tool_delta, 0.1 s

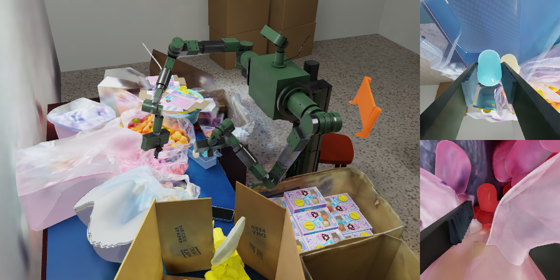R -301 1230 1636, -22 97 -5, -67 -19 -72, 46. L -24 1225 1690, -20 78 60, -95 -1 -30, 31. Camera 1286, 0 56 83, 100 0 0

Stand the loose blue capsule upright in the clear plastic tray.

R500499523495500491500 L512500515500501500489
